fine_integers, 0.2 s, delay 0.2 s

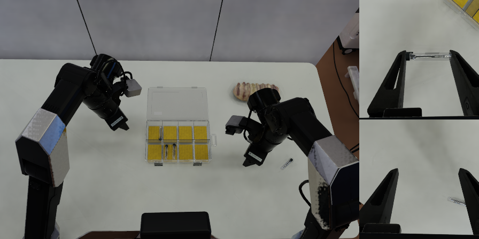R 276 -223 83, -2 12 -99, 84 -54 -8, 69. L 371 144 90, 4 -28 -96, -81 -57 13, 49. Camera 11 8 850, 43 -4 -90, -1 -100 4
27556,-22300,8266,-26631,-14443,-626,6863,37071,14385,9017,25827,-13157,2386,4946

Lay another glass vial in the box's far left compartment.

26640,-32928,5583,-29226,-11088,-10,6952,36747,9013,8493,21143,-18794,4042,3882
